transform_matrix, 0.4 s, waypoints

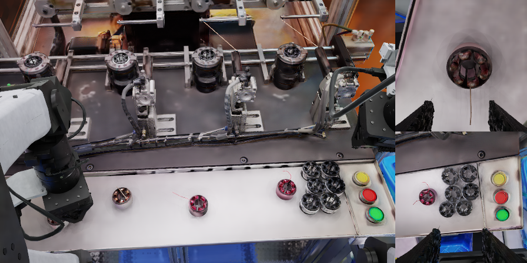R 176 -217 181, 24 7 -97, -17 -98 -11, 37. L 166 257 40, -8 6 -100, 92 39 -5, 47. Camera -117 56 622, 60 -3 -80, -6 -100 0
right matrix: 0.955 -0.167 0.244 0.176 -0.189 -0.979 0.070 -0.217 0.227 -0.113 -0.967 0.181; gripper: 0.037
left matrix: -0.384 0.920 -0.079 0.166 0.919 0.389 0.056 0.257 0.082 -0.051 -0.995 0.040; gripper: 0.047

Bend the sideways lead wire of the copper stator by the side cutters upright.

right matrix: 0.956 -0.164 0.243 0.177 -0.186 -0.980 0.072 -0.217 0.226 -0.114 -0.967 0.181
left matrix: -0.398 0.915 -0.067 0.172 0.907 0.404 0.123 0.265 0.139 -0.012 -0.990 0.045; gripper: 0.048
